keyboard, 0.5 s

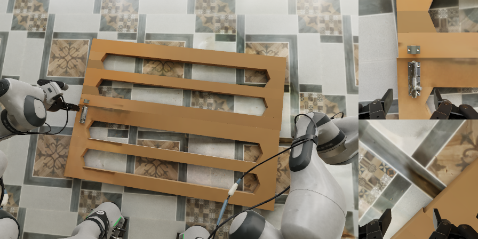R 521 882 38, 0 100 0, -81 0 -59, 68. L -608 858 167, 0 100 0, 99 0 -15, 68. Camera 1003, -6 99 12, 100 6 0

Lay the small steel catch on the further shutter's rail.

R> x1
